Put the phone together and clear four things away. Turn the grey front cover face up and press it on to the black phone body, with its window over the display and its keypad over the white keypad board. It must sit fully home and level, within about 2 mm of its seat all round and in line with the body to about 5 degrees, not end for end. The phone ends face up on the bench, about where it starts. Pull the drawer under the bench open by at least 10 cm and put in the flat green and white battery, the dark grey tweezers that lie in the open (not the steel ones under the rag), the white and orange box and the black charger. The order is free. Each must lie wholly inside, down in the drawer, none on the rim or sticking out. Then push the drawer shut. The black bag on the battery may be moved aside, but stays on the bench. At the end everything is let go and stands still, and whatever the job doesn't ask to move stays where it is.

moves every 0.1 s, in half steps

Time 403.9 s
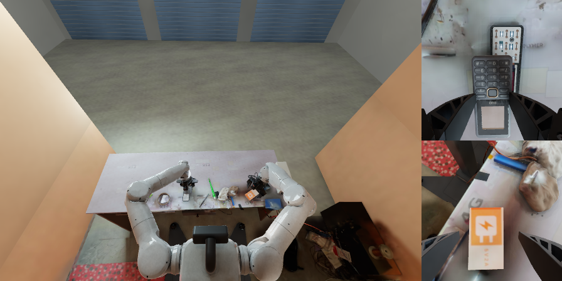C552 R577797362474595483446500584079e598686310 L461803375504600500400504503051e413700322

L461500496501512513490e497488499
L484500498500506504490e497494499
L497500497
hold
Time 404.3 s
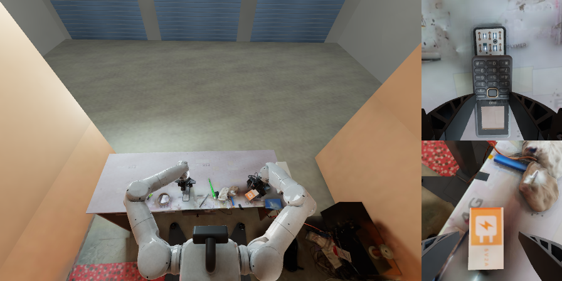C552 R577797362474595483446500584079e598686310 L457803375500600500400500507051e412699321

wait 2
L499502487
L498504477501498502490
L497504473
L499504474500498500490
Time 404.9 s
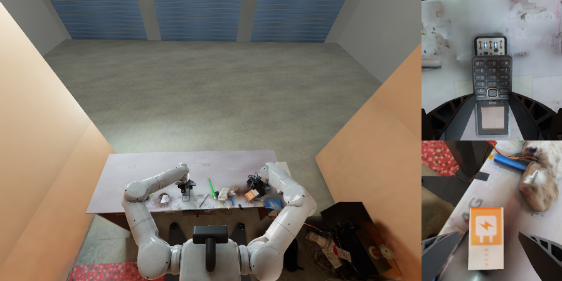C552 R577797362474595483446500584079e598686310 L457804372500600500400500506051e411698320

L498502477
L497502479500498500490
L497502488
L497504488
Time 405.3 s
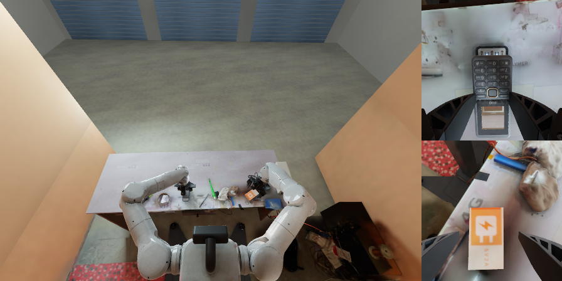C552 R577797362474595483446500584079e598686310 L458804368500600501400500505051e409698319

L499506487
L498508486
L497508488498498501490
L497508488
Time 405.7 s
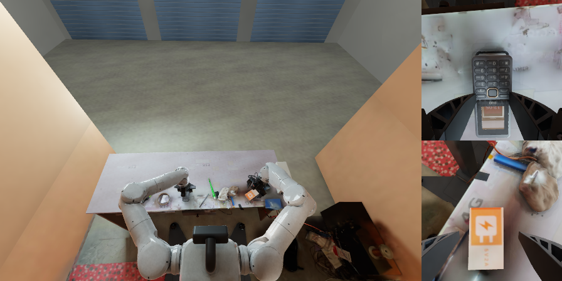C552 R577797362474595483446500584079e598686310 L457805366500600501400500504051e408698319

L499510492
L499512492
L498512495
L498512496
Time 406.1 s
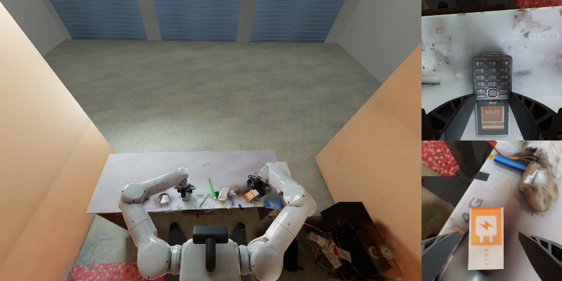C552 R577797362474595483446500584079e598686310 L457807365500600500400500504051e408699319

L499510498
L499508498
L499508498
L499510498
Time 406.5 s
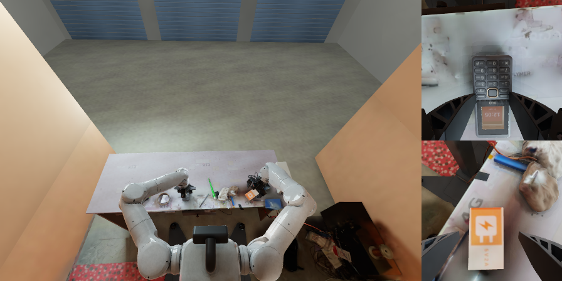C552 R577797362474595483446500584079e598686310 L457808365500600500400500504051e408700319

L499512498
L500510500
L499510498
L499512498
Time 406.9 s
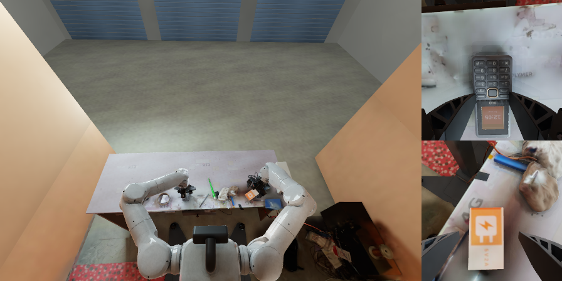C552 R577797362474595483446500584079e598686310 L457809365500600500400500504051e408700319

L499512498
L499510498
L499506498
L499506498
L499506498
L499506498
L499506498
L499504498
L499504498
L499506498
L499502498
L499500498
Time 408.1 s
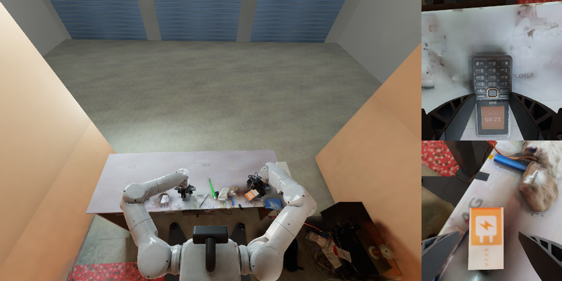C552 R577797362474595483446500584079e598686310 L457810365500600500400500504051e409701319

L499500498500500500514
L499500498500500500514
L499500498500500500512
hold
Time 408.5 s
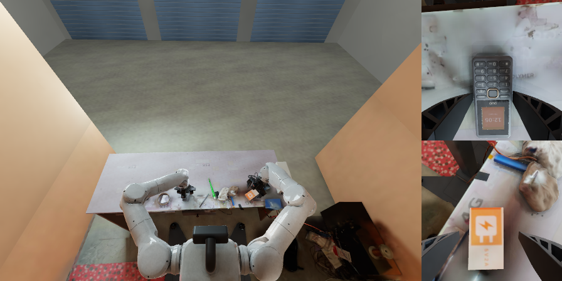C552 R577797362474595483446500584079e598686310 L457810365500600500400500504063e408700319

hold
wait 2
L500456500
L501410497
L515386485502500499481
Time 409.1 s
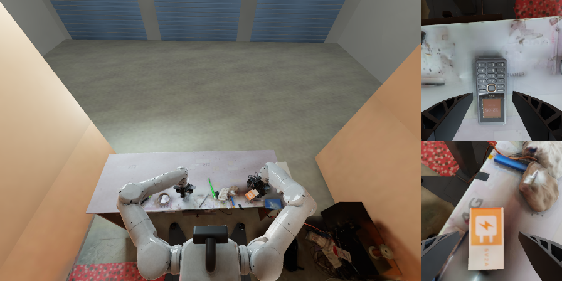C552 R577797362474595483446500584079e598686310 L457799363499600499400499503060e406696317

L526388464502500499481
L521434473502502499489
L509474496
hold
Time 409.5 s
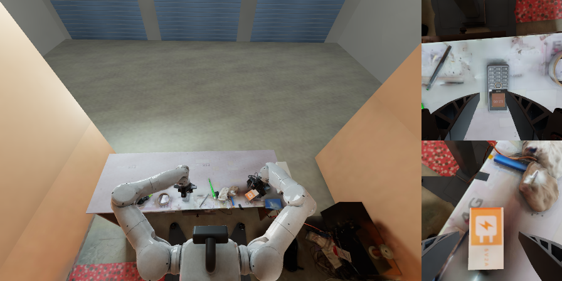C552 R577797362474595483446500584079e598686310 L460788359500600500400500504045e404689314

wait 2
L507514486499498498500e500502500
L526548451497496493500e502508504
L546586407494494487500e505514506
L557606372493494484500e509518511
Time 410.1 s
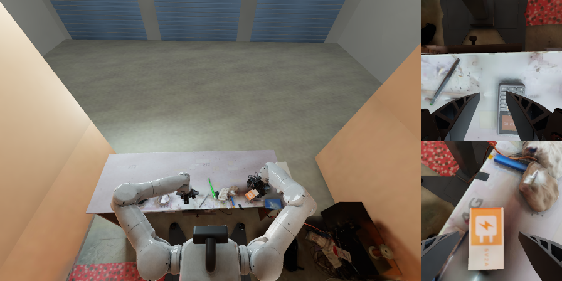C552 R577797362474595483446500584079e598686310 L467799348507600500400507499045e404691315

L557598358492496482500e511518510
L545574370495498483500e509516509
L526544412497500488500e505510506
L509518457496500495500e503506503
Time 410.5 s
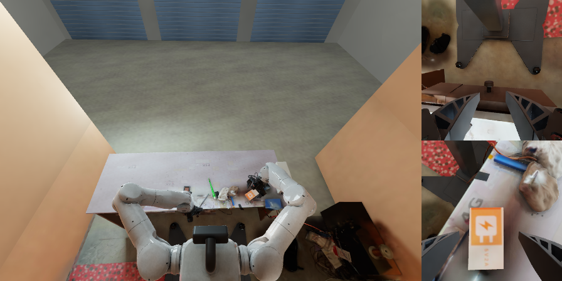C552 R577797362474595483446500584079e598686310 L475812328517599498402517496045e405693316

L503504488
L503502497
hold
hold
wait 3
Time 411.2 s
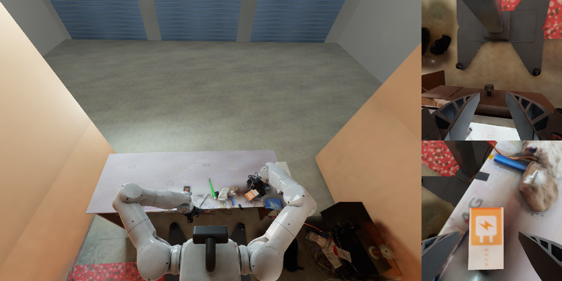C552 R577797362474595483446500584079e598686310 L475812327517598497402517496045e406694317

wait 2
L503512501500502500495
L506522504500502500495
L508528503
L508530503
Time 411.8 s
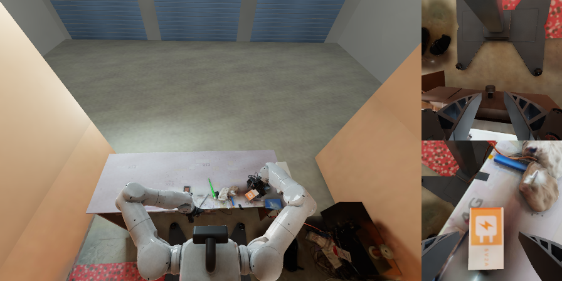C552 R577797362474595483446500584079e598686310 L476816328517598497402517496041e408696318

L507530501
L505528502
L506528504
L506528504
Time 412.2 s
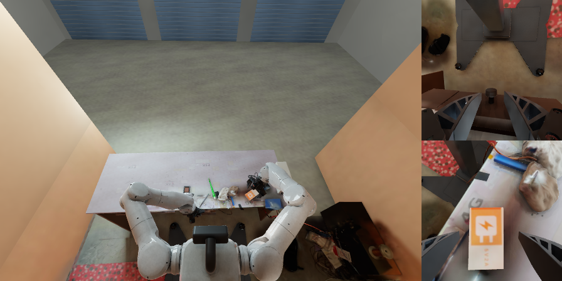C552 R577797362474595483446500584079e598686310 L478822328517598497402517496041e411700321

L508530503
L508530503
L508530503
L507526501
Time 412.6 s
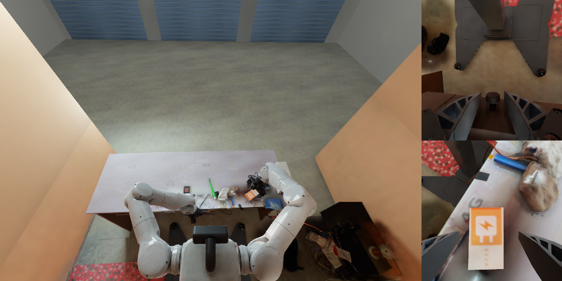C552 R577797362474595483446500584079e598686310 L479828329517598497402517496041e414704322

L504514500500502500460
L500506500500502500460
L499500503500500500474
L501500502502500499481
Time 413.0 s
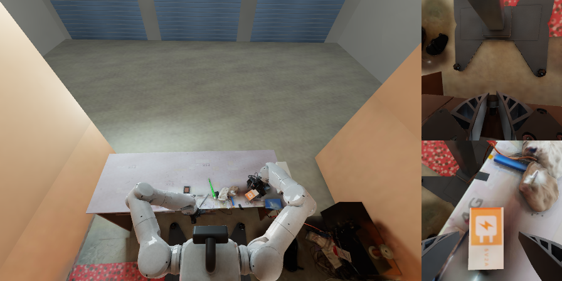C552 R577797362474595483446500584079e598686310 L479829329517598496401517497020e415705322

L501500502502500499481
L501500502502500499481
L502500490
L503500477
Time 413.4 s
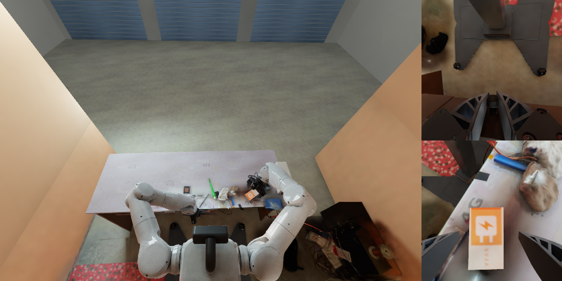C552 R577797362474595483446500584079e598686310 L479829329517599498402517496020e414705322

L502500466
L503500462
L503500462
L502500460
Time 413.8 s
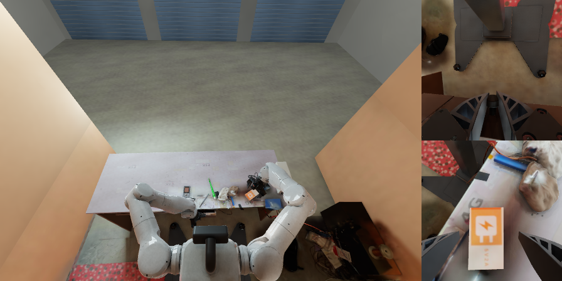C552 R577797362474595483446500584079e598686310 L479829323517599498402517496020e414705322

L503500462
L503500463
L503500462
L502500460
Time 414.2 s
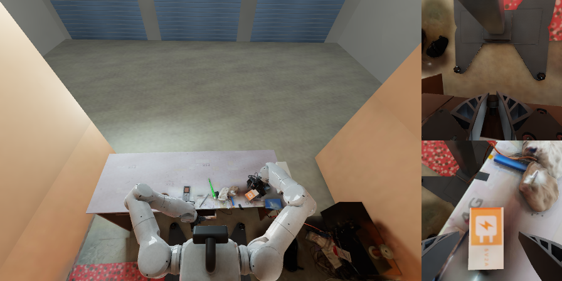C552 R577797362474595483446500584079e598686310 L480829317517599498402517496020e413706322

L502500460
L502500460
L502500460
L503500463
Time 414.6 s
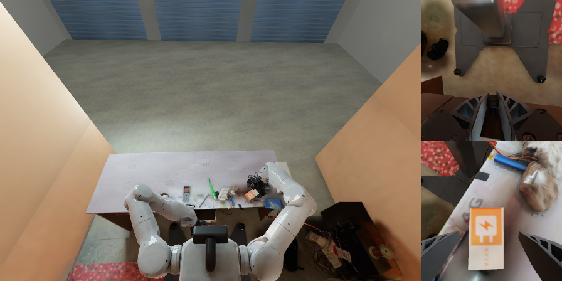C552 R577797362474595483446500584079e598686310 L480829312517599499402517496020e413707321

L503500463
L503500462
L504500459
L502500460
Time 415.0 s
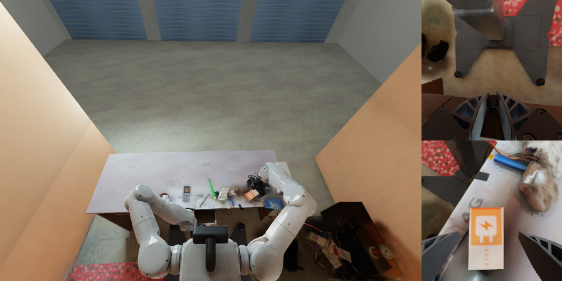C552 R577797362474595483446500584079e598686310 L480829306517599499402517496020e413709321

L502500460
L504500459
L503500462
L503500462
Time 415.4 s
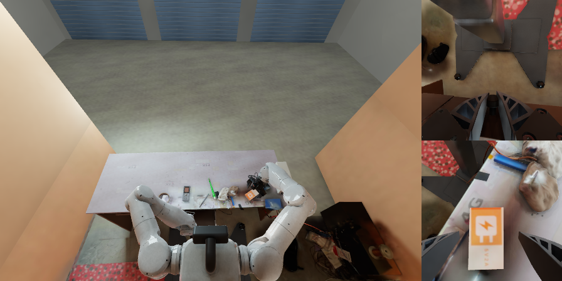C552 R577797362474595483446500584079e598686310 L480829300517599499402517496020e413710321

L502500460
L502500460
L502500460
L502500460
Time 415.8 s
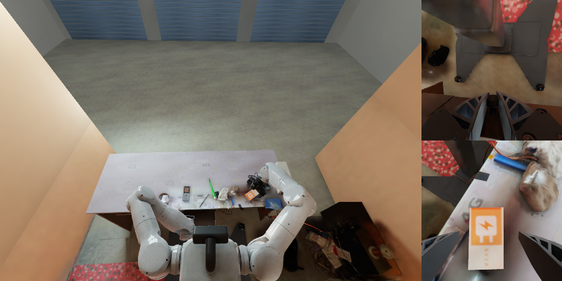C552 R577797362474595483446500584079e598686310 L480829294517598499402517496020e414712321

L502500460
L503500462
L501500473497502499515
L502500484497502499515
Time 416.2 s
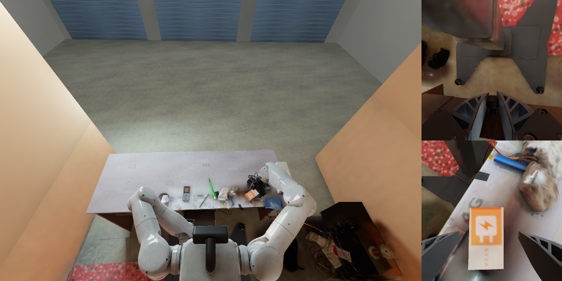C552 R577797362474595483446500584079e598686310 L481829289517598498402517496026e415714321

L501500493498502501512
hold
hold
hold
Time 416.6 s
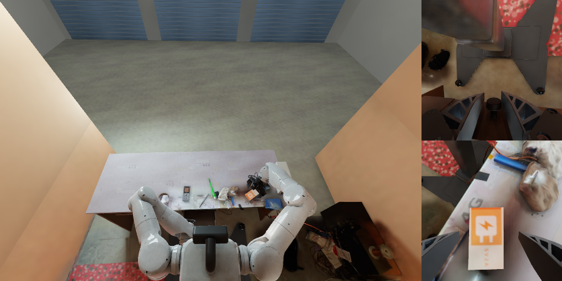C552 R577797362474595483446500584079e598686310 L481829289517598497402517497033e415714321

hold
L499454498487500499500
L499408498473500499500
L502390545474498496500
L501398576477498497500
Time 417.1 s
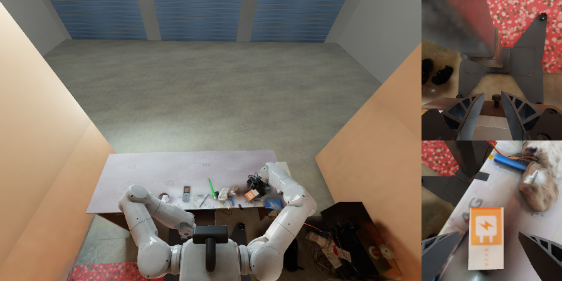C552 R577797362474595483446500584079e598686310 L480813288517596476402517495033e407702318

L500406598491496500500
L501410605
L501444565
L501480532
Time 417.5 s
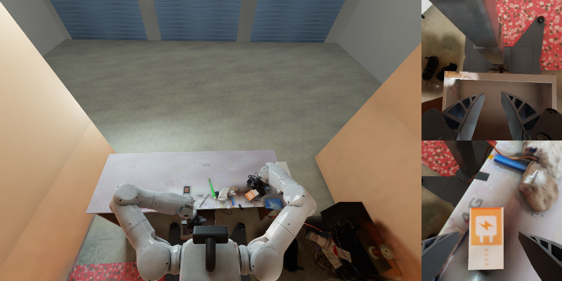C552 R577797362474595483446500584079e598686310 L481799303518595475402517493033e404691315

L498498505
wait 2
L500504515504504498500e503498503
L508510551510514498500e519496513
L516518596519528498500e542492530
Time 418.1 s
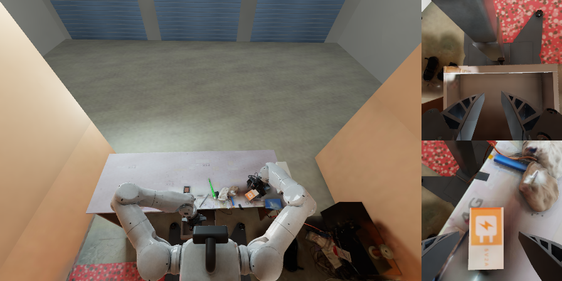C552 R577797362474595483446500584079e598686310 L481800309517596477402518502033e406690316

L524522632526542499500e562490540
L528518647529550502500e577490545
L533510652529554507500e585490543
L532500641525552511500e587490538
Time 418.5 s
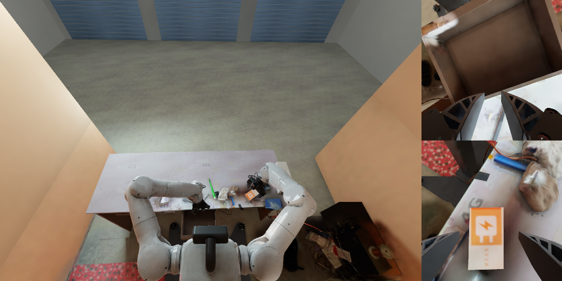C552 R577797362474595483446500584079e598686310 L486803338508599491409511540033e420688324

L529492625521546513500e580492528
L523488595516534512500e565496519
L517490558510520509500e542498510
L511494524506508504500e519498504
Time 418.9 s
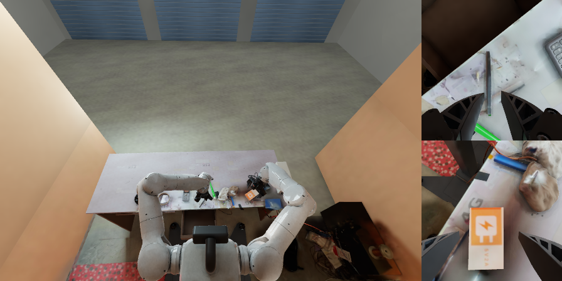C552 R577797362474595483446500584079e598686310 L490801354500600500419500558033e431687328

L505498506
hold
hold
hold
L502512499
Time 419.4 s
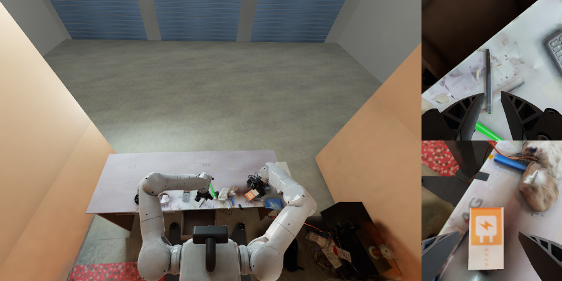C552 R577797362474595483446500584079e598686310 L490801354500600500419500558033e432687328

L505524496
L505532491
L505532491
L504522494
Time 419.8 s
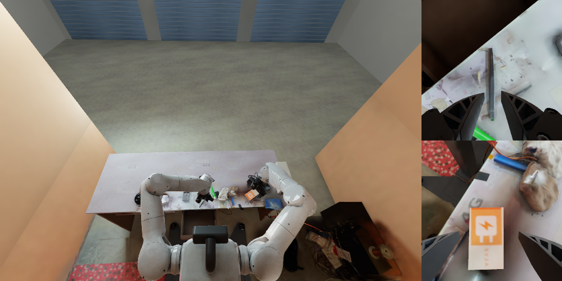C552 R577797362474595483446500584079e598686310 L491806353500600501419499559033e434691329

L502522495
L502528499
L501534497
L500534496
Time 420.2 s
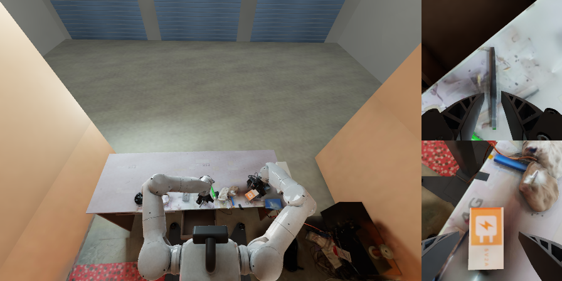C552 R577797362474595483446500584079e598686310 L492811353500600501419499559033e435693329

L498520496497498499467
L498508496497498499467e509498500
L497506499498498501481e509496500
L497506497499500503493
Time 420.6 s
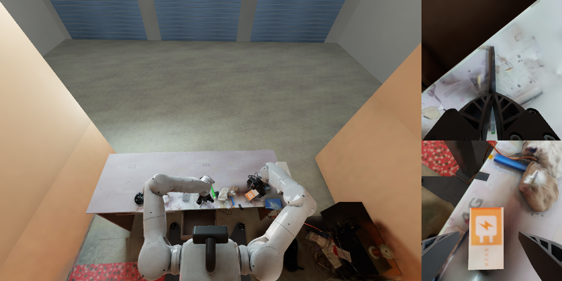C552 R577797362474595483446500584079e598686310 L492812354500600500418500558008e436694330

L497506497500500500493
L496506495500500500493
L495462494
L495418489
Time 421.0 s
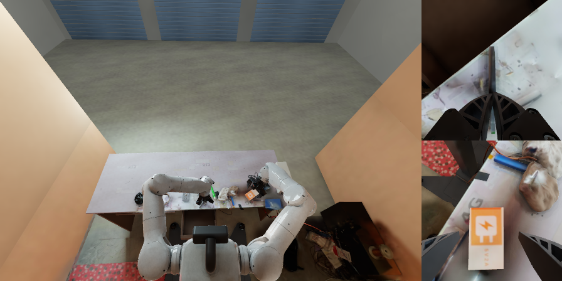C552 R577797362474595483446500584079e598686310 L491808351500600499418500558008e435691329

L495390483
L490386467
L492432477
L497474499
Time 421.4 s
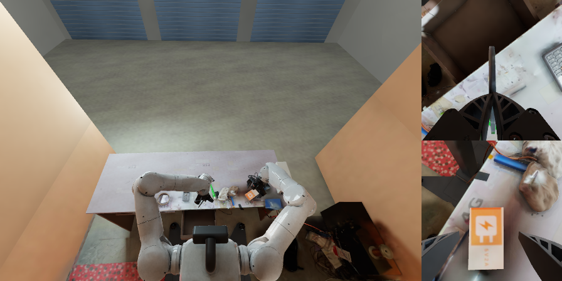C552 R577797362474595483446500584079e598686310 L490791347500600500419500558008e430678325

hold
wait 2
L498504496500498500493e500500500
L505512482498492496493e501502502
L511526466497484493493e503506503
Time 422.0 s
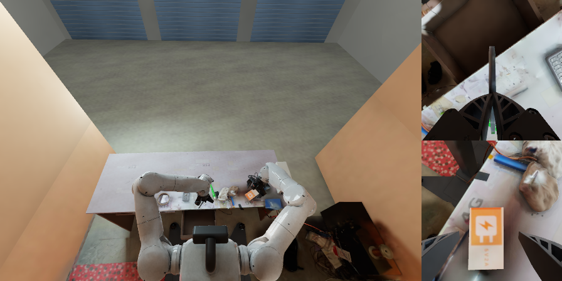C552 R577797362474595483446500584079e598686310 L491793346502600501416502554008e430679325

L512538449495476494493e506510504
L510546434493470494493e508514508
L503550429494466496493e510514507
L491550425495462498493e508514508
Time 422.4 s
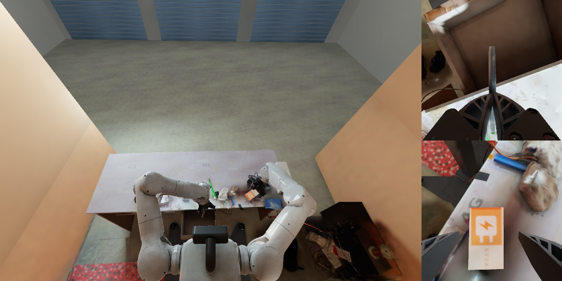C552 R577797362474595483446500584079e598686310 L493801334507600500406507532008e431681326

L480546426495462502493e507514506
L470542428496462506493e507516506
L464536435499466507493e507514506
L461528443498472510493e506512504
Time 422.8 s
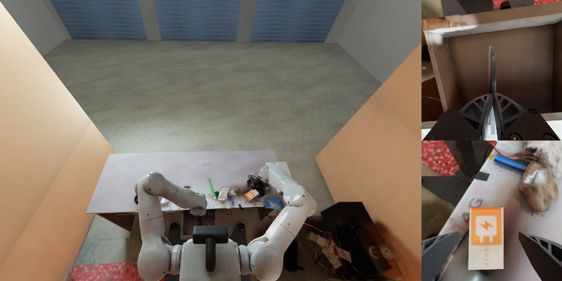C552 R577797362474595483446500584079e598686310 L487809322503600501400503505008e432683327

L469520455497478508493e506510504
L481512471498488505493e505506502
L492506486e503504501
L500502496
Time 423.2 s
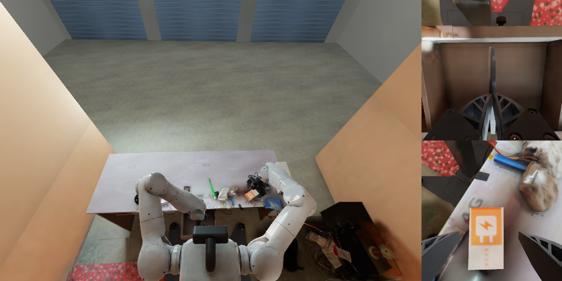C552 R577797362474595483446500584079e598686310 L483811318500600500400500498008e433684327

hold
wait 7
R499506498 L500512500
R499512498 L500524500
R498516496 L498532501
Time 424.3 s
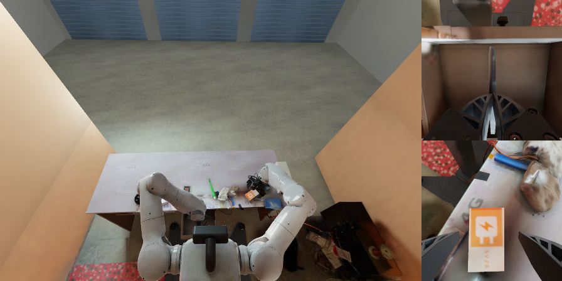C552 R577798362474595483446500584079e598687310 L483814317500600499400500498008e434686328

R500518496 L498532501
R500518496 L498532501
R500518496500498500500 L498532501
R500516496 L498532501
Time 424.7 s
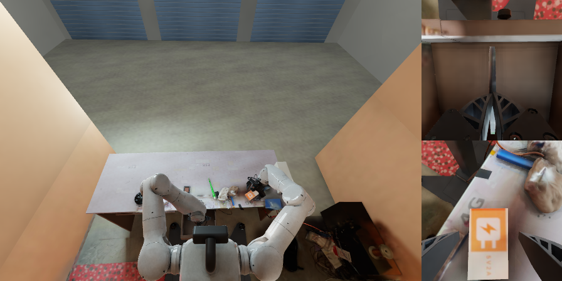C552 R577801361474595483445500584079e598688311 L483820317500600499400500498008e435691329

R498510496 L500520500
R499510498 L500520500
R500514500 L499526503
R500518500 L498532501
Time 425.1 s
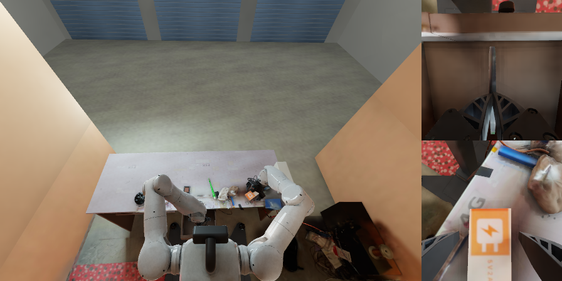C552 R577804360474595483445500584079e598689311 L483825317500600499400500498008e437695330

R498518501 L498532501
R498516501 L498530501
R499516503 L498530501
R499516503 L501532502
